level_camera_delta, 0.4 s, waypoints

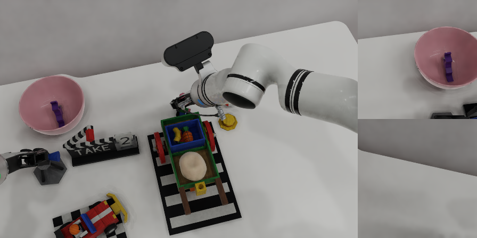R 13 724 431, -27 87 42, 84 0 54, 36. L -296 656 262, -4 86 50, 100 -1 8, 58. Camera 804, 0 89 46, 100 0 0

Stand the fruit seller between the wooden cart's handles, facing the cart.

R499499500500499500464 L500500500500500500502
